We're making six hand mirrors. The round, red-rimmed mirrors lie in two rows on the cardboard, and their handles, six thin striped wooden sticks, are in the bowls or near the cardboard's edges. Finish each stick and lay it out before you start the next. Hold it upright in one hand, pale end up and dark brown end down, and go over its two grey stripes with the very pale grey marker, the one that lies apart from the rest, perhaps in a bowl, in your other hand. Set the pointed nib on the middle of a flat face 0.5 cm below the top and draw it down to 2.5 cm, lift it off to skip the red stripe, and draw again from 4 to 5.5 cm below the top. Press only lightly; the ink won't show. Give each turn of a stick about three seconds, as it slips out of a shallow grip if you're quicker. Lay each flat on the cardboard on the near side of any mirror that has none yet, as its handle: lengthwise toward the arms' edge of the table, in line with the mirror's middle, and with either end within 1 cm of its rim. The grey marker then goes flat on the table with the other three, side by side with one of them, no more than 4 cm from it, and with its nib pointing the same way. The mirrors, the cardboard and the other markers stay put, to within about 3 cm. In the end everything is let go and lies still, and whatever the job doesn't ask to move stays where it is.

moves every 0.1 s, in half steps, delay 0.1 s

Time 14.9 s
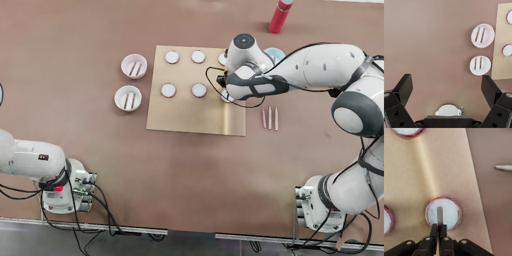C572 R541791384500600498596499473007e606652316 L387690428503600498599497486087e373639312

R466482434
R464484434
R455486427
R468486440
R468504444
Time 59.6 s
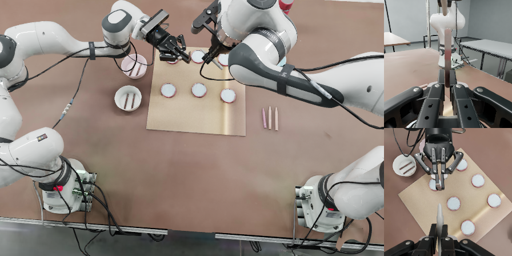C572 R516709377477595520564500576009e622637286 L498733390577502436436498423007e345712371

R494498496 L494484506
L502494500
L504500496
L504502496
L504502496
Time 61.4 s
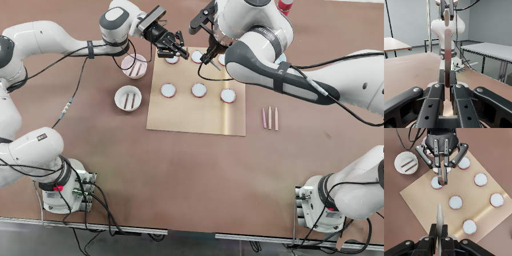C572 R514711377478596517563501577009e620638288 L497730391577499436436500423007e344712371

R466524528
R470518526
R473512522
R475510520
R479508517
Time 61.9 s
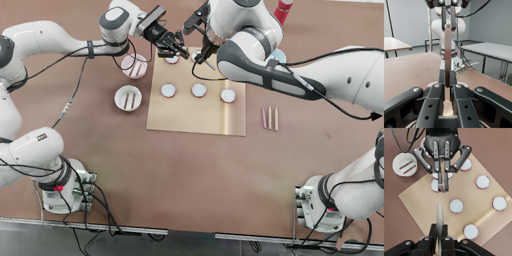C572 R510716380478596516563501577009e616639292 L497730392577499437437500423007e344712371

R479510517
R479512519
R481510517
R481508517
R483506515
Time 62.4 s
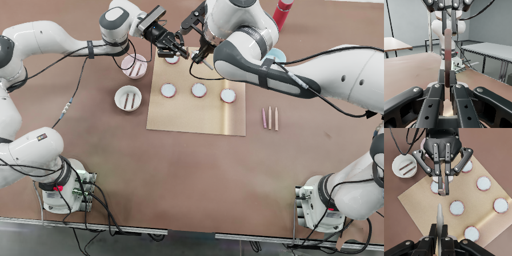C572 R508717381478596516563501577009e615640293 L497730392577499437437500423007e344712371

R485504515
R487502513
R489502513
R489500511
R491500511
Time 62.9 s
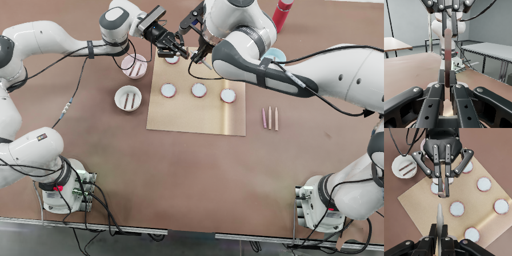C572 R507718382478596516563501577009e614641294 L497730392577499437437500423007e344712371

R493502508
R494502506
R498502504
hold
hold
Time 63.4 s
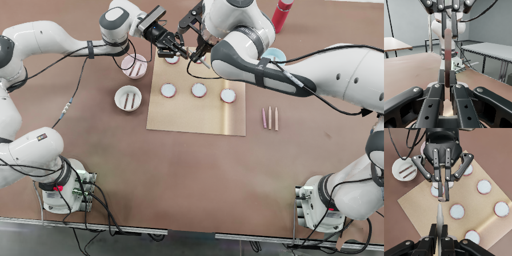C572 R506718383477596517563501577009e613641295 L497731391577499437437500423007e344712371

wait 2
R500500502
R496500504
R494500506
R492500506
R494502506
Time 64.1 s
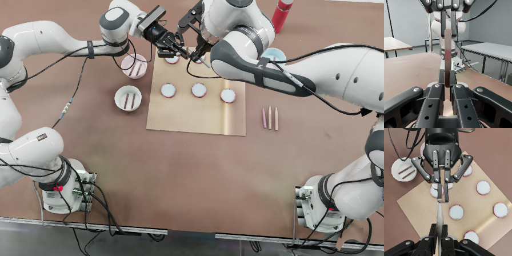C572 R506718384477596518563501578009e613641295 L497731391577499437437500423007e344712371

R496502504
R498502504
hold
hold
hold
hold
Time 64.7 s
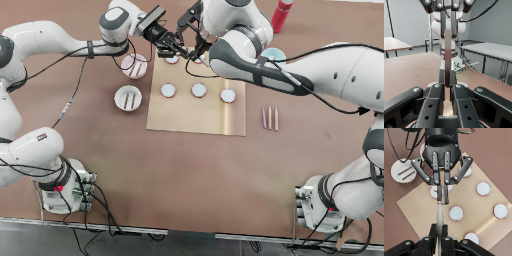C572 R505718384477596518563501577009e612641296 L497731392577499437437500423007e344712371

hold
hold
R500500500
hold
hold
hold
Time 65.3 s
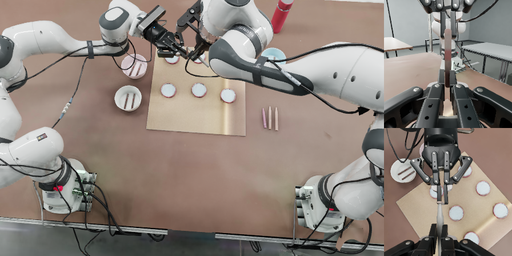C572 R505718384477596518564501577009e612642296 L497731392577499437437500423007e344712371

hold
R498504500
R498506500
R498510500
R498512500500500498491
R500516500
R498516500
R498514500498500498491
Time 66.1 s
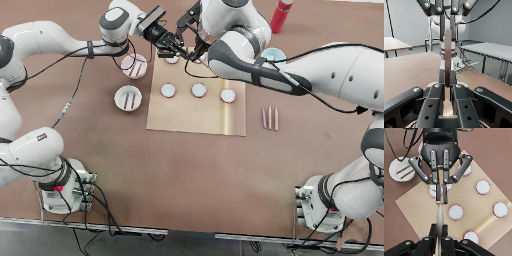C572 R505719384478596518564500577009e611642296 L497731391577499437437500423007e344712371

R498514500
R498512500
R498510500
R498508500
R498506500
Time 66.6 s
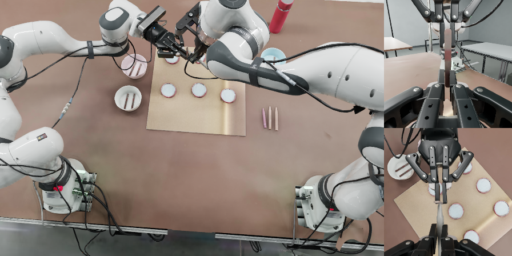C572 R505722384480597517564500577009e610642297 L497731391577499436436500423007e344712371

R498504500
R498504500
R504502496
R509502491
R513506489
R515508487
R513514487
R511518489
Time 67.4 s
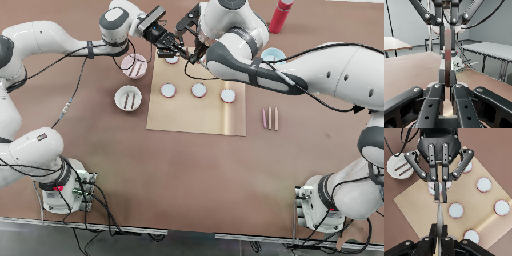C572 R506723384480597516564500577009e610642297 L497731391577499436436500423007e344712371

R511516489
R507514492
R506512494
R506510494
R504510496
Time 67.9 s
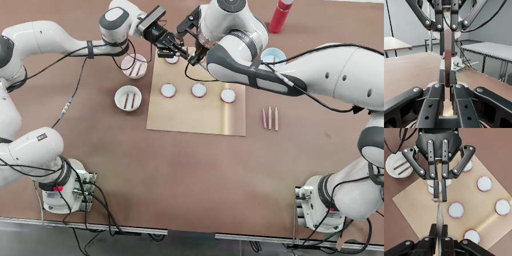C572 R506725384480597516564500577009e610642297 L497731391577499436436500423007e344712371

R504508496
R504508496
R506506494
R506506494
R506504494
R506504494
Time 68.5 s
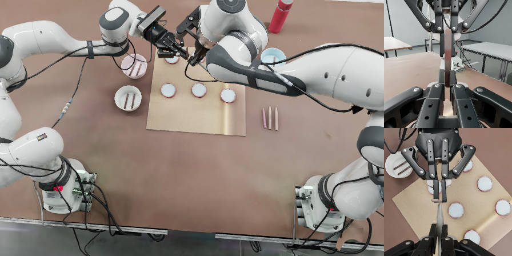C572 R506726384480597516564500577009e610643298 L497731391577499436436500423007e344712371

R506504494
R508502494
R508496494
R506494494
R506492494
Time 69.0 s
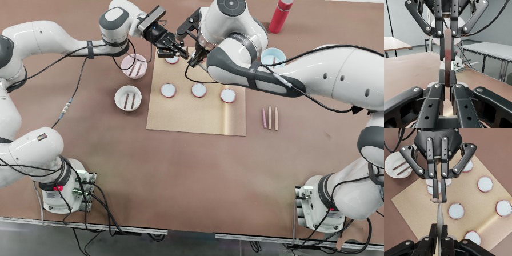C572 R506727384479596517564500577009e610642297 L497731391577499436436500423007e344712371

R504494496
R502496496
hold
hold
hold
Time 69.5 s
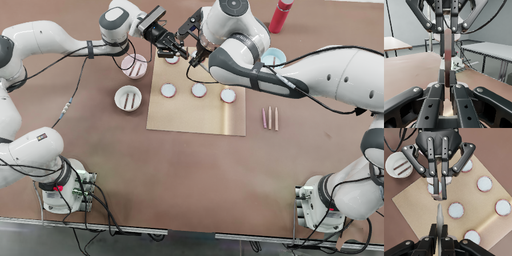C572 R507726383479596517564500577009e611642296 L497731391577499437437500423007e344712371

hold
R496502502
R492502504
R490502505
R490502505
R488502507
R488502507
R488502507
R488502507
R488502507
R488502507
R488502507
R490502505
R494502502
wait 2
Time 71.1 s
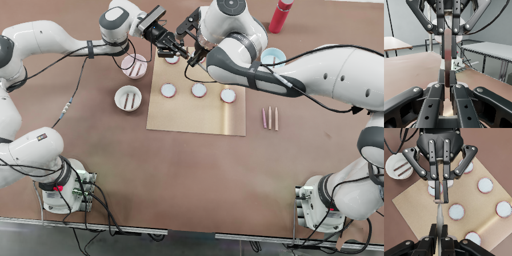C572 R505727384479596517564500577009e610642297 L497731392577500437437500423007e344712371

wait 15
R502502500
R502506500498500498491
R502510500
R502514500
R500516502
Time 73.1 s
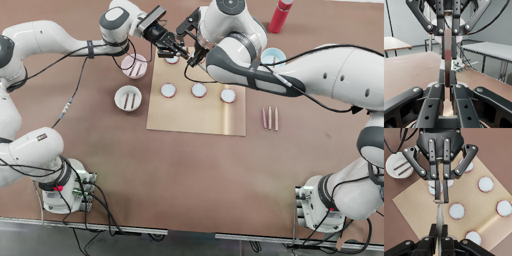C572 R505727384479597516564501577009e610643298 L497731391577499436436500423007e344712371

R500520502
R500522502498500496491
R500524502
R500522502
R500518504
R500514504
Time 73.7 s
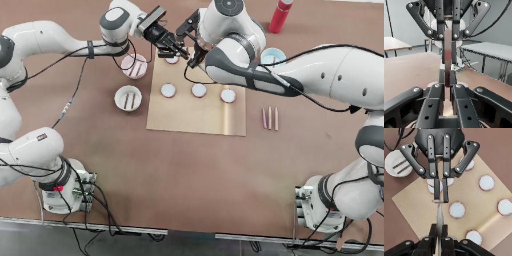C572 R505729384480597515564501577009e609643298 L497731391577499436436500423007e344712371

R500512504
R506510500
R512510493
R531506482
R550500469
R568482468
R580464471502502502491
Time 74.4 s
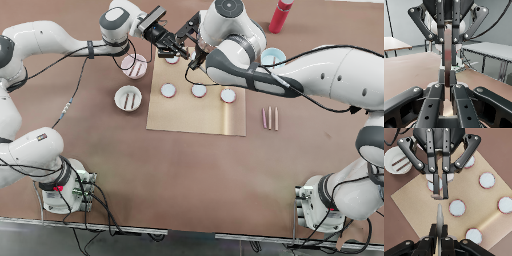C572 R507730382482597515564501577009e610642297 L497731391577499436436500423007e344712371

R583446481504504504491
R581440489504504504491
R578440495504502504491
R574442501504502504491
R564454502
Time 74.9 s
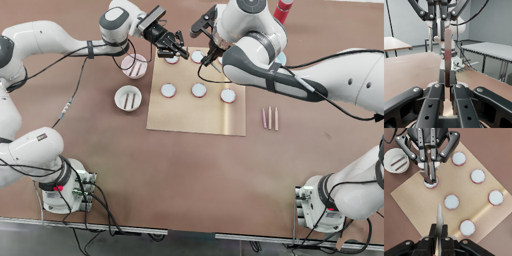C572 R517720381480596518567500574009e619639290 L497731391577499437437500423007e344712371

R556464501502500504491
R542480497
R532494494
R526502492
R522506493
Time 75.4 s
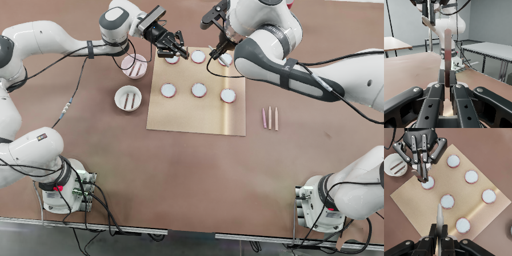C572 R523713382478596519569501573009e623637287 L497731391577499437437500423007e344712371

R522504495
R520502495
R518500495
R514498495
R508498496
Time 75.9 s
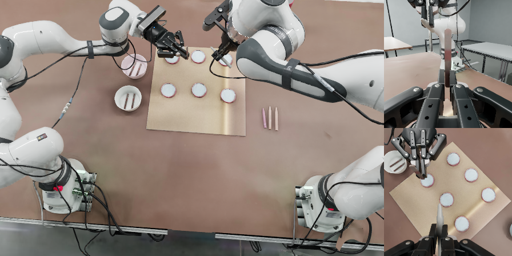C572 R525714382478596519567501574009e624637286 L497731391577499437437500423007e344712371

hold
hold
R494502502
R492502504
R494502504
R494502504
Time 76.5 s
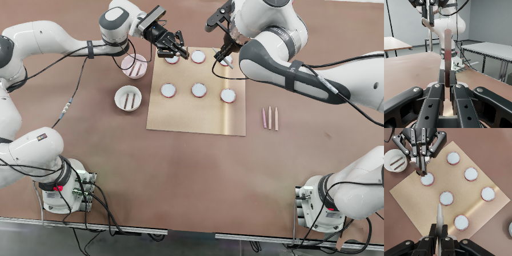C572 R526714381478596519567501574009e626637285 L497731391577499437437500423007e344712371

R496502504
R496502504
R496502504
R496502504
R496504502
R496504502
R496502502
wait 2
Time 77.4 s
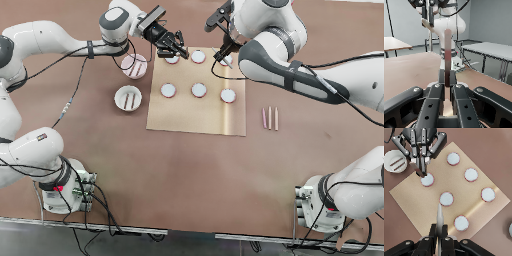C572 R525714381478596519567501574009e625637285 L497731391577499437437500423007e344712371

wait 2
L498508496499500508493
L496514492497500516493
L489528487494500528493
L485542481492500539493
L479554477493498551493
L475562478496496558493
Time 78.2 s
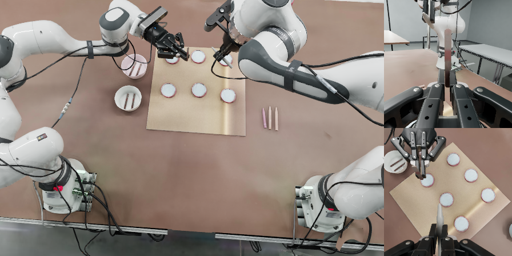C572 R525714382478596519567501574009e625637285 L497732390577501436436489424007e344710370

L471566478496492564493
L469568478498490566493
L469570478498488568493
L467570480496486566493
L467570482496484566493
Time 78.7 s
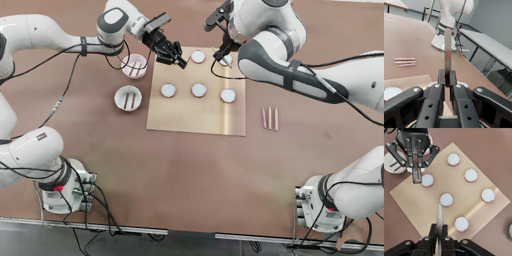C572 R525714382478596519567501574009e625637285 L494740386575521437446463424007e344697368

L465568484496482564493e529366452
L463566486496480564493
L463564488498478562493
L465562488498476562493
L467560490498474562493
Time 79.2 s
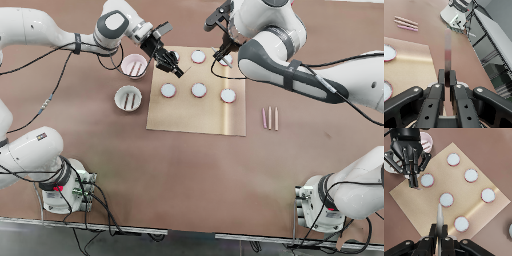C572 R525714382478596519567501574009e625637285 L491749381569541441469442424007e347681362

L469560492500472560493
L472558494502470560493
L470556494502468558493
L468556496502468558493
L466554498504466558493
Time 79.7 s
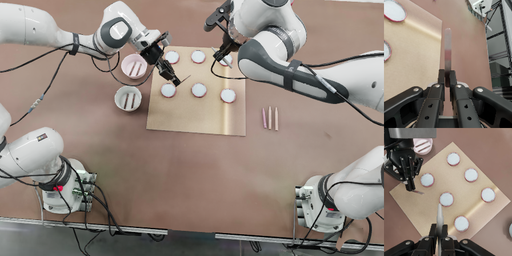C572 R525714382478596519567501574009e625637285 L487758377561559447501432426007e354668355

L466552500505464556493
L466550502507462554493
L464548502509462554493
L464548504511460551493
L464544506511460551493
